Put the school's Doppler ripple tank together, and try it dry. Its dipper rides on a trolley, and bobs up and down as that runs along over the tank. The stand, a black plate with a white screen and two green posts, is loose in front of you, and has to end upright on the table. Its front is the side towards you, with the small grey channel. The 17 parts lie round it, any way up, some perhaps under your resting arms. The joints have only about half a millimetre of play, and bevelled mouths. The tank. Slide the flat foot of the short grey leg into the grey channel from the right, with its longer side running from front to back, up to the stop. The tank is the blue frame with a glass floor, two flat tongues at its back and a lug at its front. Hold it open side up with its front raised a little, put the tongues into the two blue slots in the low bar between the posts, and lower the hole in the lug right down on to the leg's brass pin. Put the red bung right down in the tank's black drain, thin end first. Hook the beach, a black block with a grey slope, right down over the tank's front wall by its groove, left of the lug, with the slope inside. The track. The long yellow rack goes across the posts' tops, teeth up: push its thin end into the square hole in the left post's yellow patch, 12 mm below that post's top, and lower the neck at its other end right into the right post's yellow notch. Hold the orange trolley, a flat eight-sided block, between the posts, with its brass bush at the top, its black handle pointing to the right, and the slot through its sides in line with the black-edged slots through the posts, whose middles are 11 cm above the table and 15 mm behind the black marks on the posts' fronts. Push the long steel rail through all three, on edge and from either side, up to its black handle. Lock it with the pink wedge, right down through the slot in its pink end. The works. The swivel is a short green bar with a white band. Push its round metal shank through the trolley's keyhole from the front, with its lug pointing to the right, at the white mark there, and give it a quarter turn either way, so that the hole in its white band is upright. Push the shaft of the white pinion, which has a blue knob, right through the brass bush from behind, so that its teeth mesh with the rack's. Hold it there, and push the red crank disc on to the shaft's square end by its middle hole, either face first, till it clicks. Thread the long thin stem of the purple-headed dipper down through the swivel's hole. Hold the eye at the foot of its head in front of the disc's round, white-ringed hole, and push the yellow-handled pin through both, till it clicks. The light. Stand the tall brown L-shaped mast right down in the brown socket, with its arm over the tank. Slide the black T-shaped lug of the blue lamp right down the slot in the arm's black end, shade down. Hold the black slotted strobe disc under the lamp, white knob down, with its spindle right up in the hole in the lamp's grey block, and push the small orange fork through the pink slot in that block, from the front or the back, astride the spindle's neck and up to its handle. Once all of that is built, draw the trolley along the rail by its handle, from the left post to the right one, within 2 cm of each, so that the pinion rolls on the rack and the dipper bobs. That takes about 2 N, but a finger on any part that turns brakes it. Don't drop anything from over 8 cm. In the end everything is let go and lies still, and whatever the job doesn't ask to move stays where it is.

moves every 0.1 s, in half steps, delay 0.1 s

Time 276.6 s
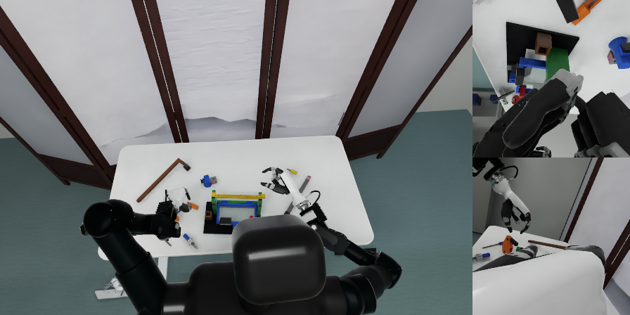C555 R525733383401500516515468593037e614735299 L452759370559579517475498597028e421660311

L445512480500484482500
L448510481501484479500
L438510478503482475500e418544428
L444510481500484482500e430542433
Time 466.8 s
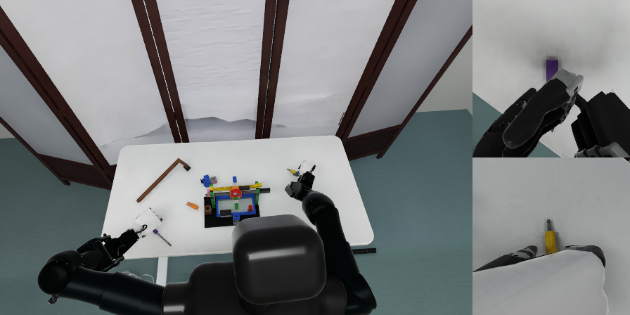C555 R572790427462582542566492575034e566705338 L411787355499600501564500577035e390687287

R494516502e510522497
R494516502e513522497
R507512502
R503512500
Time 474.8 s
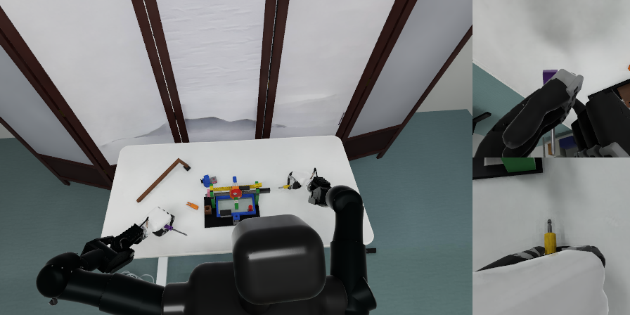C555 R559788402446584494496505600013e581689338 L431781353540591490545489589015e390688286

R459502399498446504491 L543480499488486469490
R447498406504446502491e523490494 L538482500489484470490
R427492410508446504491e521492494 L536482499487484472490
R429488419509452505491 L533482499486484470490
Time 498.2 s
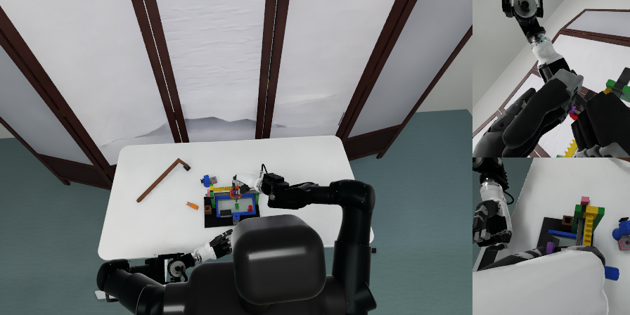C555 R497752378440576475472509596008e582675334 L498764344553429547553570547035e404734296

L529500492552526535500
L526502494553526534500
L526502494555526533500
L525500495557524531500
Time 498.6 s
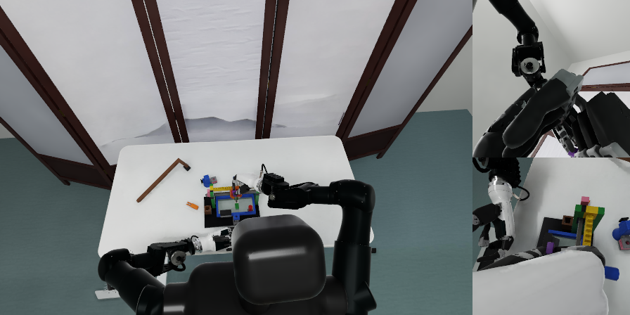C555 R497752378440576475472509596008e582675334 L504765341577436506547562563035e405730303

L522502498558524527500
L522500498559526524500
L520502499559526524500
L517500499559528522500
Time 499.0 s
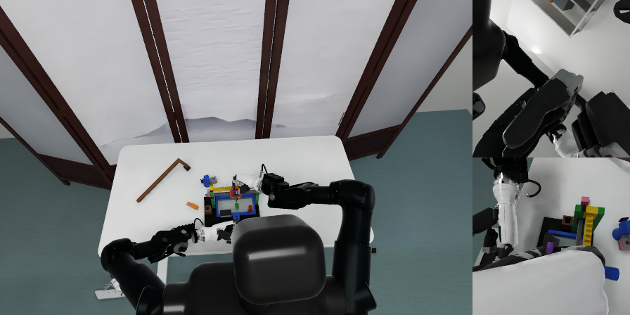C555 R497752378440576475472509596008e582675334 L509767339585459467550541576035e407725309

L517502502559528519500e516482526
L517502502561528518500e516482526
L517502502559530516500
L517502502559532516500
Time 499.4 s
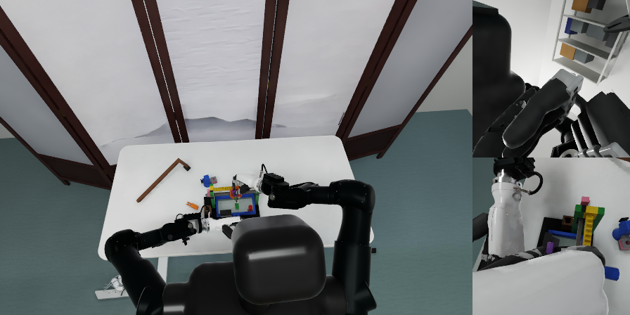C555 R497752378440576475472509596008e582675334 L512768338578493438562515577035e410721315

L518502503560532513500
L517504505559534512500
L515506506559534512500
L516508507557536510500
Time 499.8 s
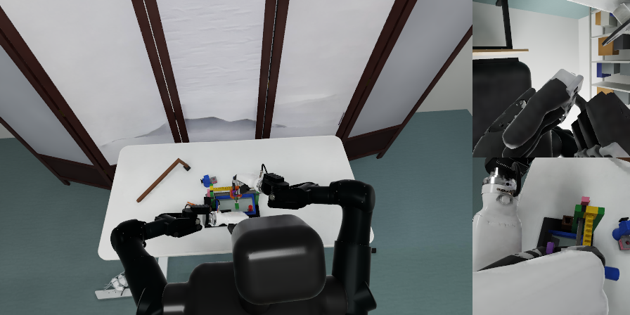C555 R497752378440576475472509596008e582675334 L515770338560531426579492560035e416715321

L516510507556538511500
L516510510556538511500
L514510514556540509500e536480522
L514514517556542509500e539482522
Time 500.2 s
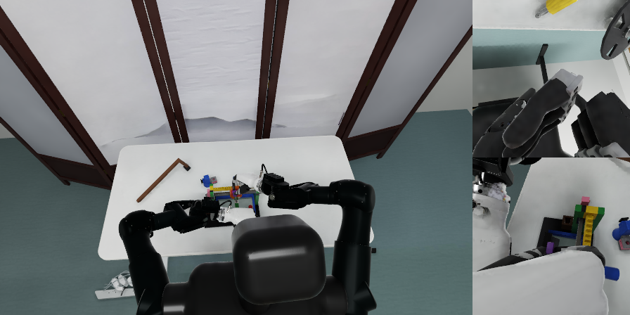C555 R497752378440576475472509596008e582675334 L517774340535566433594480529035e422710327

L515516521553542508500
L515516524552544510500
L514516530552544510500
L514516533552546510500
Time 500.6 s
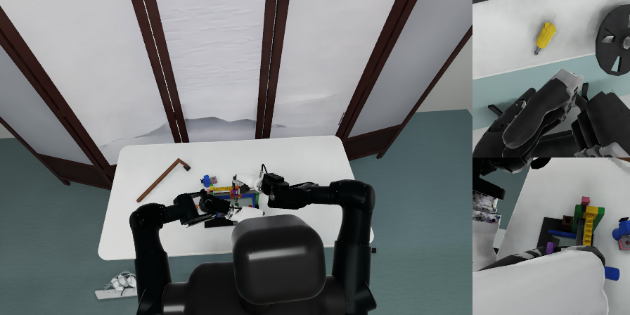C555 R497752378440576475472509596008e582675334 L519778344511590457598483490035e431706331

L512516534546544509500
L513518535543542509500e560472513
L509520524529528507500e546480509
L510514515518516503500
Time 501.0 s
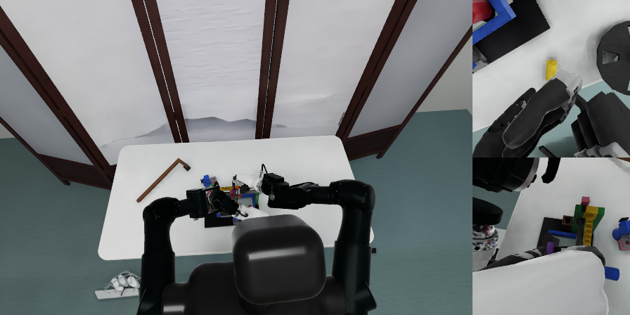C555 R497752378440576475472509596008e582675334 L520783351496599487590498457035e441703334

L504514507508508501500
L503510503
L500506500
hold
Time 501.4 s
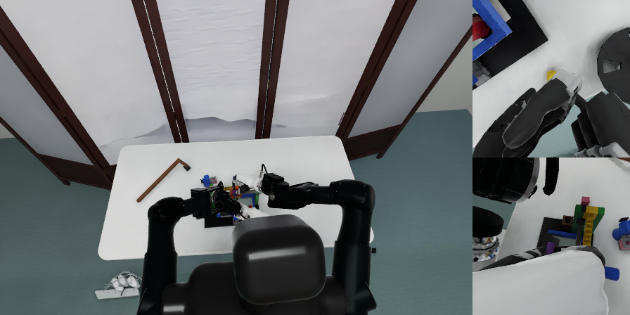C555 R497752378440576475472509596008e582675334 L521785352495600493588501453035e445703334

hold
hold
L500516500
L500528500
L500528497
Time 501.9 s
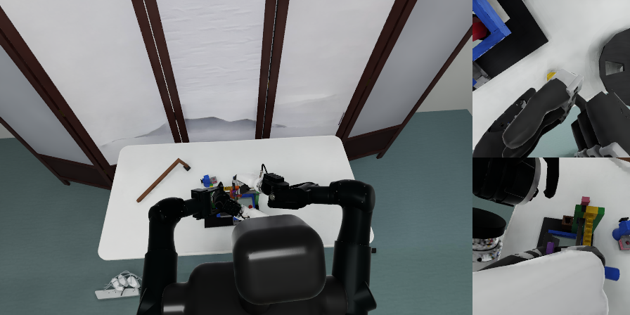C555 R497752378440576475472509596008e582675334 L521787352495600493588501452035e445704334

L502516499
L502514499
L500514500
L499516498
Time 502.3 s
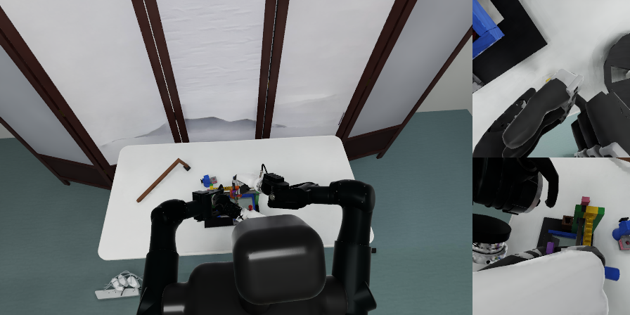C555 R497752378440576475472509596008e582675334 L521791352495600493588501452035e446707334

L500514500
L502510499
L500510500
L500512500
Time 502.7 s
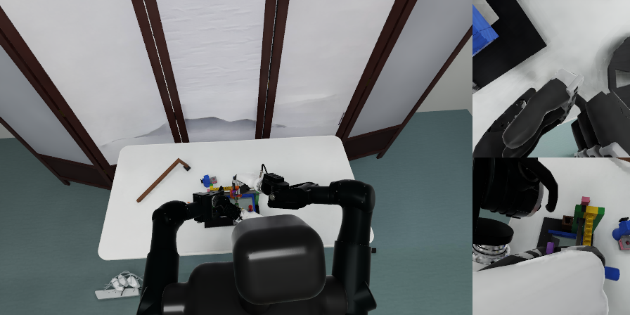C555 R497752378440576475472509596008e582675334 L521794352495600493588501452035e446708334

L500508500
hold
hold
hold
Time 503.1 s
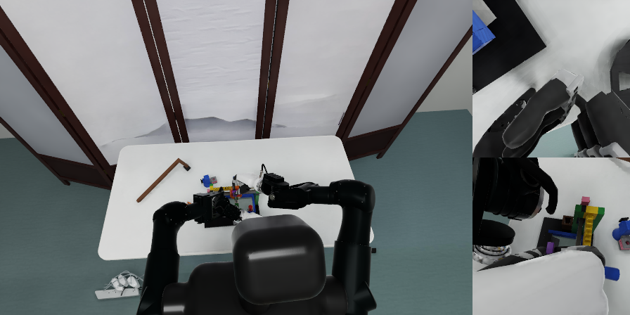C555 R497752378440576475472509596008e582675334 L521795352495600493588501452035e447709334

L501500502500500500468
L500500500500500500468
L500500500500500500492
L500500500500500500492
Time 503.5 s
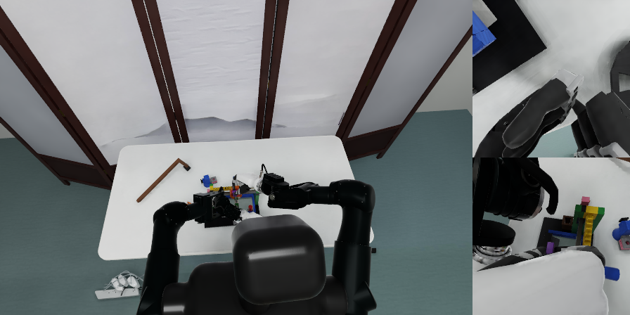C555 R497752378440576475472509596008e582675334 L521795352495600493588501452013e447709334

L500500500500500500492
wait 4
L500500500500500500514
L500498500500500500511
L500502500500500500507
L500506500
L501504502
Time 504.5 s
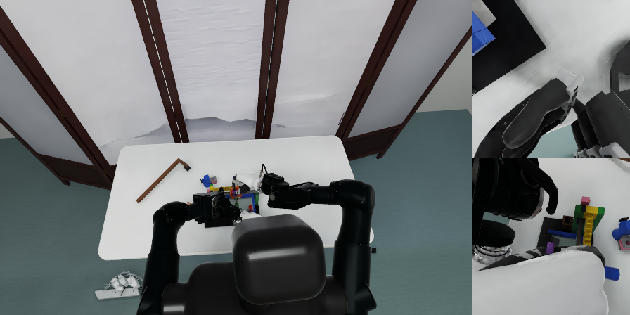C555 R497752378440576475472509596008e582675334 L521795352495600493588501452014e447709334

hold
hold
hold
hold
L500500500500500500483
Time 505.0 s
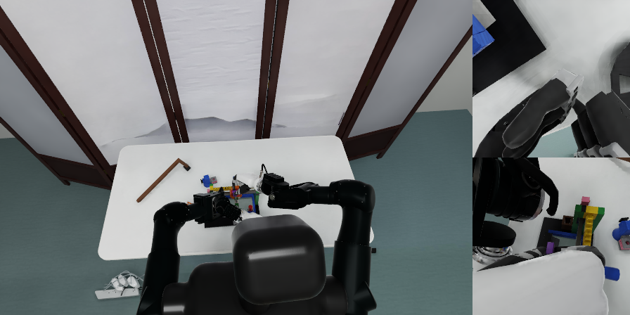C555 R497752378440576475472509596008e582675334 L521795352495600493588501452014e447710333

L500500500500500500483
L500500500500500500491
L500500500500500500491
L500500500500500500491
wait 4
L500474500
L501448502
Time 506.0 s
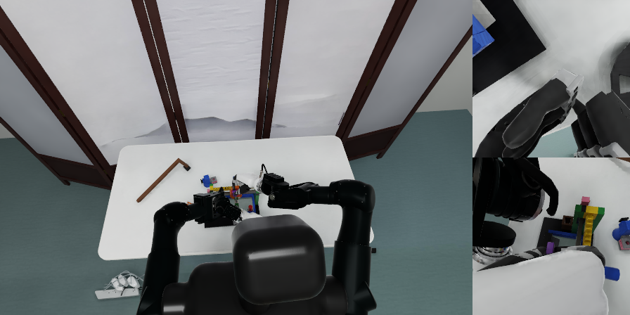C555 R497752378440576475472509596008e582675334 L521795352495600493588501452013e447709334

L497434500489486499491
L491434492476474496491
L484450487468466495491
L480466485463460496491
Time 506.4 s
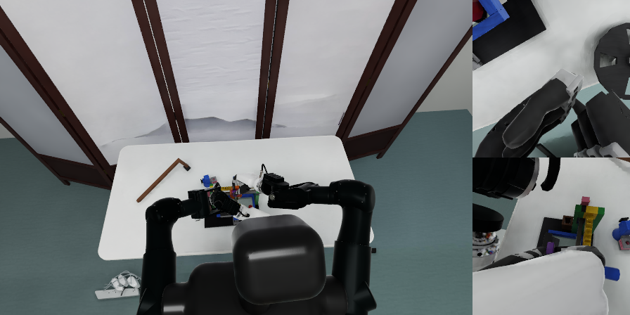C555 R497752378440576475472509596008e582675334 L521783350498598480593494464013e441703334

L479476486462458498491e461488493
L480476488462458498491e462490492
L480476491463460499491
L481476492460460499491
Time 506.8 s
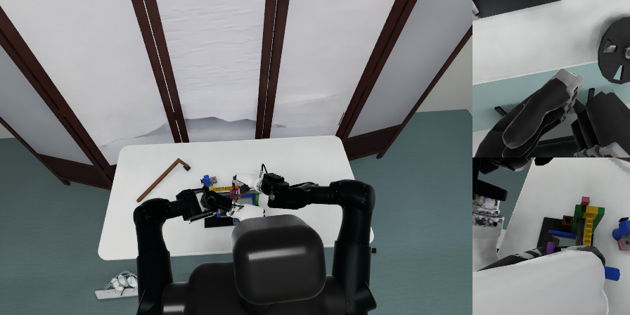C555 R497752378440576475472509596008e582675334 L518777346511588454599486497013e433701332

L479478494460460499491
L479478496460460499491
L477480498459462500491
L477480498459462500491
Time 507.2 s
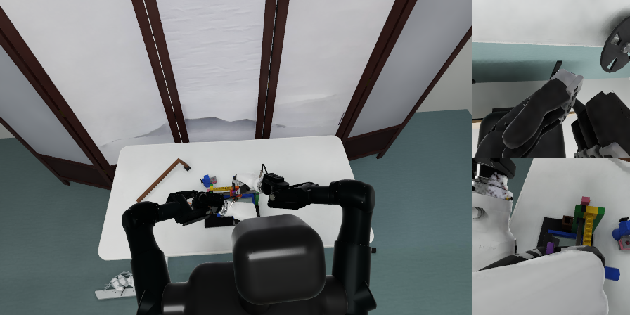C555 R497752378440576475472509596008e582675334 L514772345528571435595490529013e425702329

L479480499459462500491
L477480501457464501491
L477482501457464501491
L477482501457464501491
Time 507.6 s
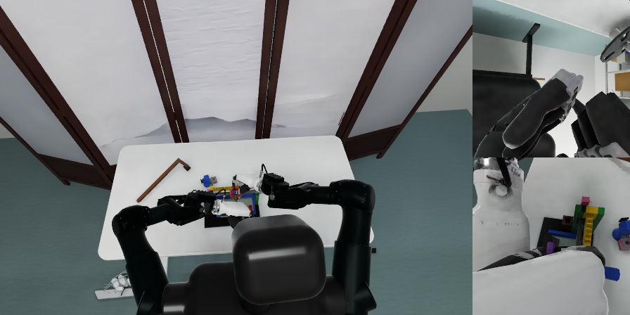C555 R497752378440576475472509596008e582675334 L510768344547548426583504556013e419702326

L477482501456466500491
L478482502456468500491
L478484502454468501491
L480482504453468500491
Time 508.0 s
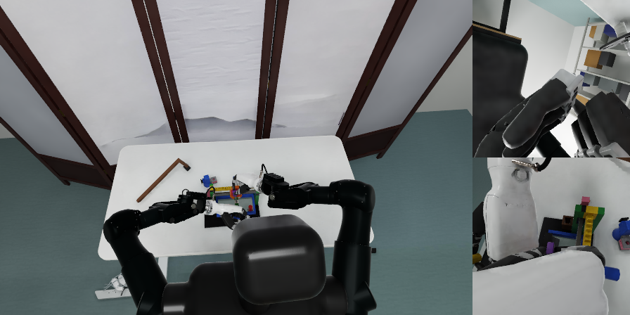C555 R497752378440576475472509596008e582675334 L507764345566523428567526570013e413702323

L479484506455470498491
L481486508455470498491
L483486511452470498491
L485488513453472497491
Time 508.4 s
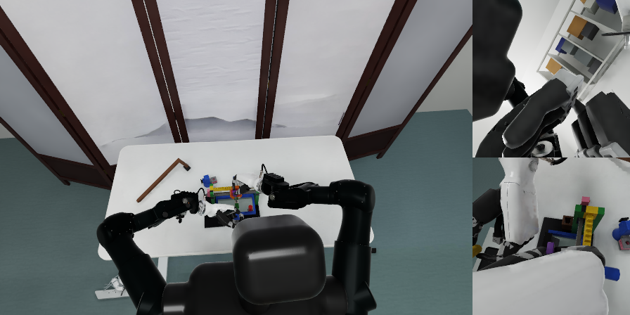C555 R497752378440576475472509596008e582675334 L503760346581498442551550570013e410702320

L485490517453472497491
L488492517452470495491
L491494520454470494491
L492496522454472494491
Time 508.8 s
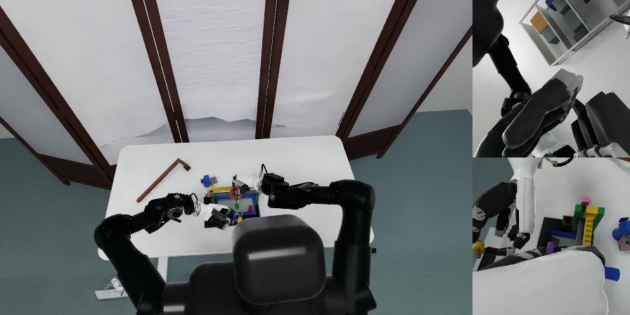C555 R497752378440576475472509596008e582675334 L502758350591477466539572557013e409703319

L492498525454472494491
L495500525454472494491
L495502525452474492491
L495504525453474490491
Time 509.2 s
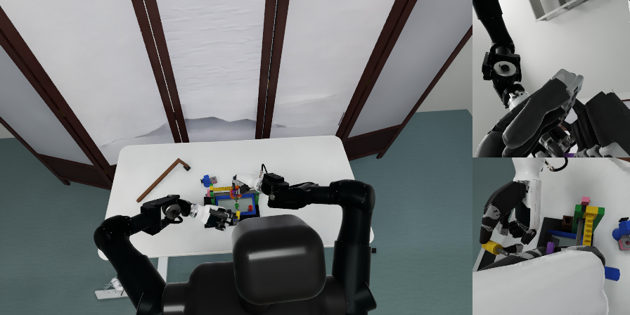C555 R497752378440576475472509596008e582675334 L500757355594465496534587536013e408704318

L497506528454476491491
L497506531457478491491
L498502530475486495491
L499502524489494499491
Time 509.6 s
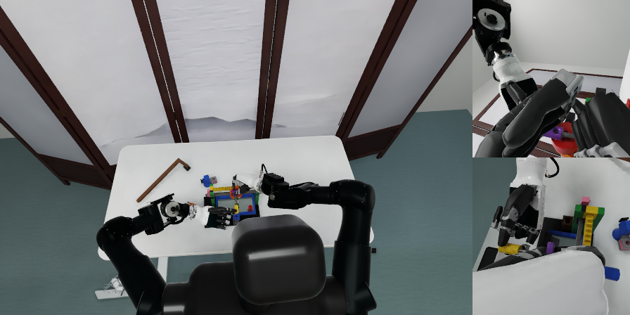C555 R497752378440576475472509596008e582675334 L500757361590462524535593514013e409706319

L500498518
L500498513e513486513
L501496507e512486511
L503492503
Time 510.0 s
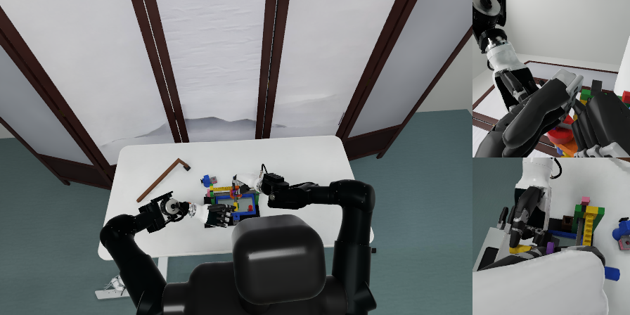C555 R497752378440576475472509596008e582675334 L499758365589463527535593510013e411706320

L503496500
hold
hold
hold
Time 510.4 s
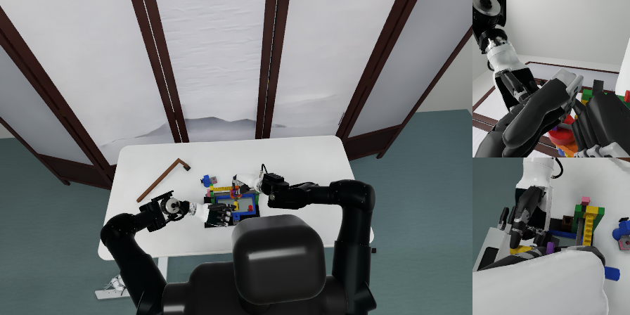C555 R497752378440576475472509596008e582675334 L499758365589463527535593511013e412706321

hold
L501496504497504497491
L500496510496506495491
L500500510
Le508496506
Le504494505
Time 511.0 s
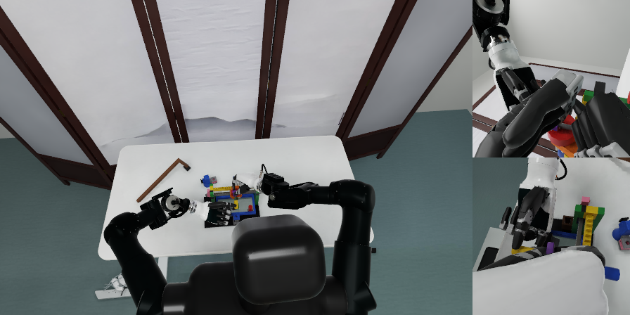C555 R497752378440576475472509596008e582675334 L499757366589462525538592508013e413707322

hold
hold
hold
L498500504
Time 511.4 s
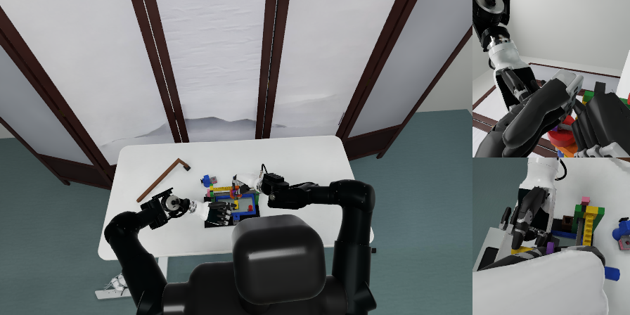C555 R497752378440576475472509596008e582675334 L500757366589461525538592508013e414706322

L498500507
L499500508
L500500510e514488511
L499500511e516484513
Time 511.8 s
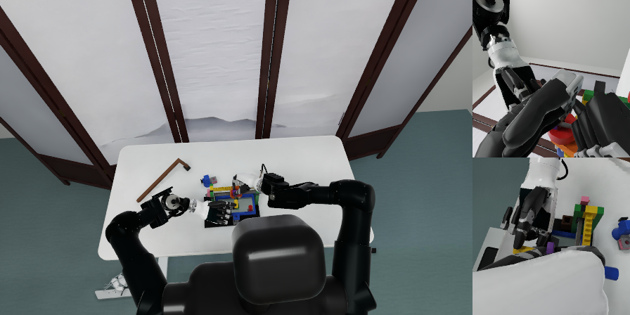C555 R497752378440576476473509596008e582675334 L499757367589461525538592508013e414706323

L499500514
L497498513
L497498513
L497498513
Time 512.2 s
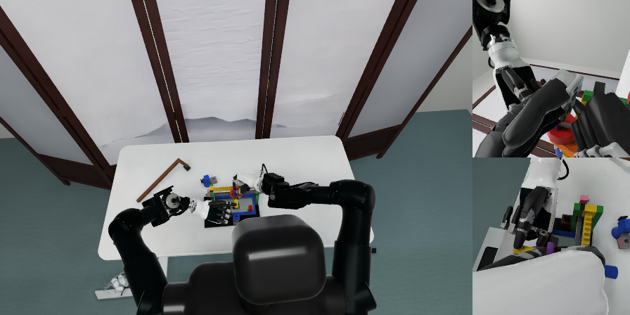C555 R497752379440576476473509596008e582675334 L500757367589462524538592507013e417705325

L497500513
L497500513
L497498513
L496498511
L496498511
L496498511
L496500511
L496500511
L496498511
L496498511
L500500510
L502500509501498502491
L500500513
L501500517
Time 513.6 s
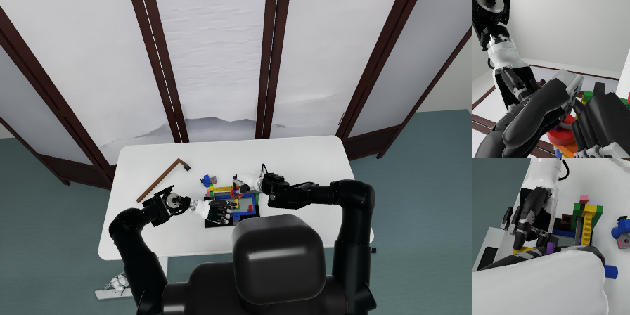C555 R498752379440576476473509596008e582675334 L500757367590462523538592507013e417704325

L500498516e512490508
L499498514503494500491e508488506
L497498515504494502491
L497498515
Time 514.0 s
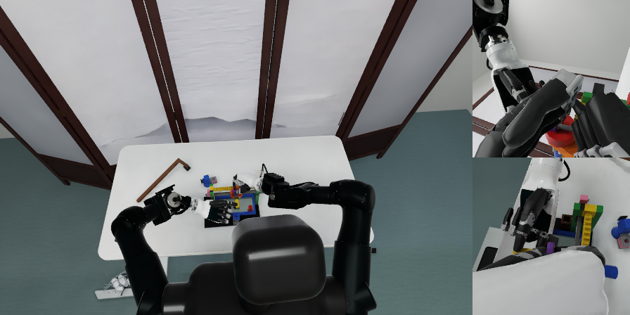C555 R498752379440576476473509596008e582675334 L501757367590462522537592507013e419703326

L496498514
L496498511
hold
hold
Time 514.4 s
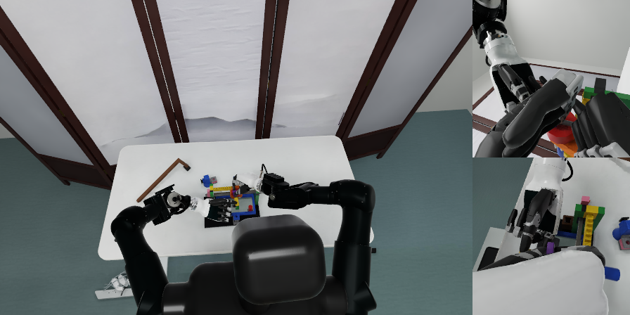C555 R497752378440576475472509596008e582675334 L500757369589462524537593509013e418703326

hold
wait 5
L500500503502502499491
L499500506
L501502504502504499491
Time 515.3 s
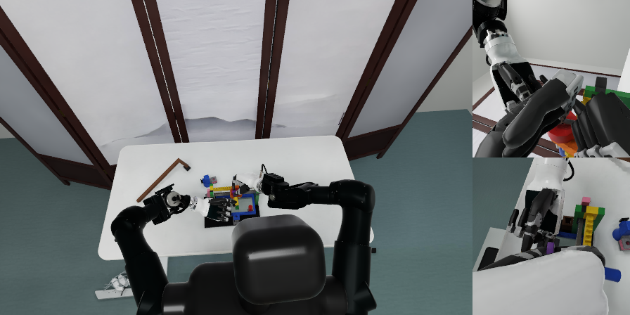C555 R497752378440576475472509596008e582675334 L500757370589462524537592510013e419703326

L499502506502506499491
L501502504e515498509
Le511492507
hold
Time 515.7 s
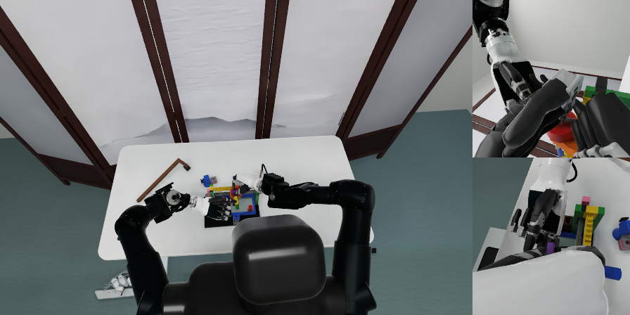C555 R497752378440576475473509596008e582675334 L500757371589461522538592509013e421704327

hold
hold
hold
hold
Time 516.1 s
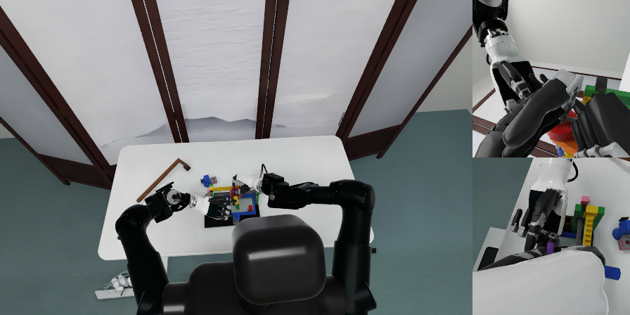C555 R497752378440576475473509596008e582675334 L500757371590461521538592509013e421704327

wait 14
R500500500498500501517
R500500500498500501517
R500500500500500500508
R505504503 L497500503
R504504502 L497500503
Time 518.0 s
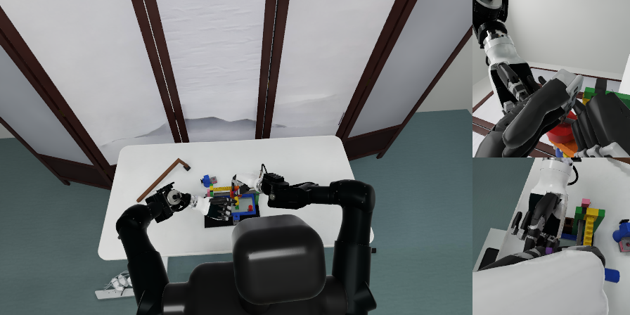C555 R497752378439575475472509596014e582675334 L500757370590461521538592509013e421704327

R503504500 L497500503
L497500503
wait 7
R507494502 L500498503
R511486504 L499498508497502500491
R513480507 L500498510
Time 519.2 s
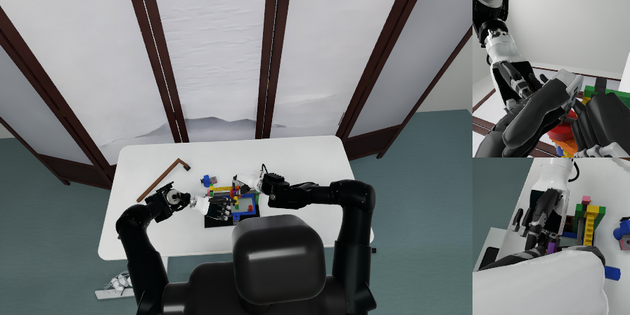C555 R498752378440576475472510596014e582674334 L499757371590461522538592508013e422703328

R512478508 L506496508500504503491
R513478507 L505496506
R513478507 L506496508498504501491
R511480507 L507496505498498501491
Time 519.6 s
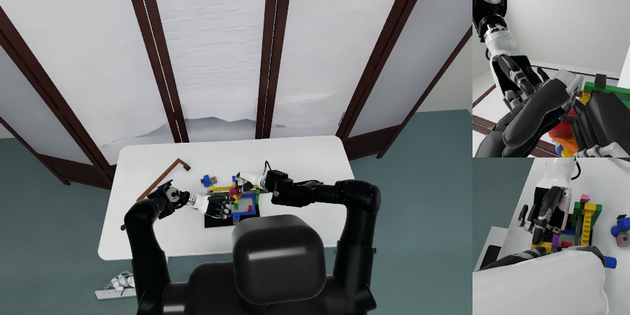C555 R501749379440576475472510596014e584673333 L499757372590462522537593507013e428700330

R505486503 L507498505
R501492502 L504498505
R498494501 L503500503
R498494501 L503500503
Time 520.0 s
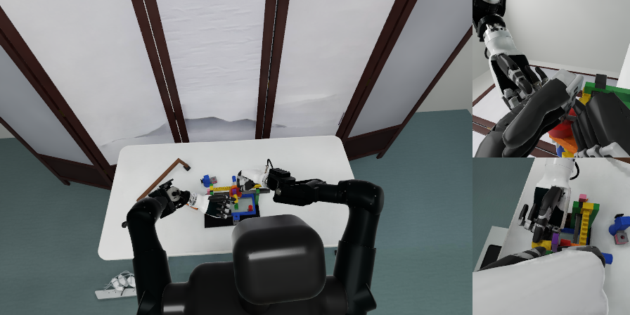C555 R502747380440576475472510596014e586672332 L499757373590463522537593507013e430698331

R498494501 L503500503
R498494501 L501500504
R498496501 L501500504
L503500503
L503500503
L501500504
L501500504
L503500503
L503500503
R504496502 L501500507500500500491
R507492502 L500498510
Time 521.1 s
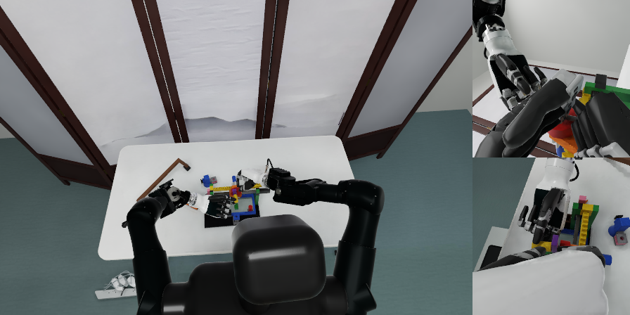C555 R502747380440576475472510596014e586672332 L499757373590463522537593507013e430698331

R508490504 L502498509501498502491
R504494502 L502498509
L501498507
L501498507
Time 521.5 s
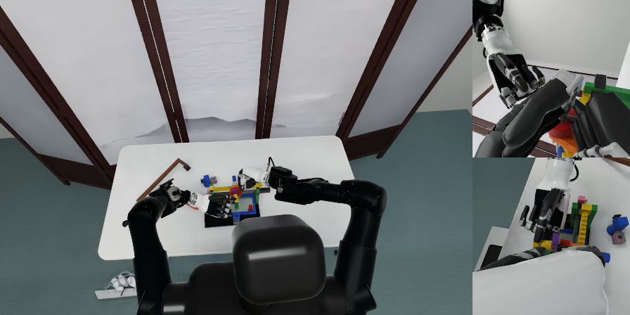C555 R503745381440576475472509596014e587671332 L499757373590463522536593507013e431698331

L501498507
L501498507
L499498506
L499498506
L501498507
L501498507
L499498506
L499498506
L499498506
L499498506
L499498506501498502514
L499498506501498502511
L501498507500498500507
hold
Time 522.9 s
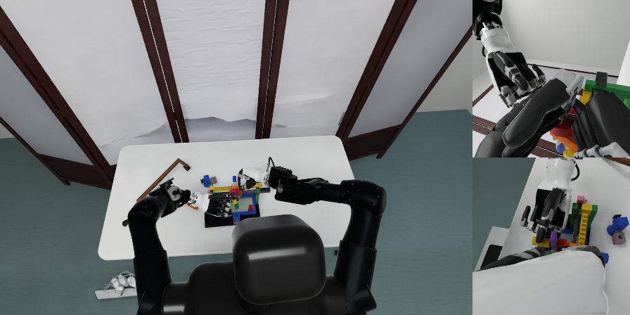C555 R503745381440576475472509596015e587671332 L499757374590464523535593508015e431697331

L502502496
hold
L500502497500486500500
L502500499500472500500
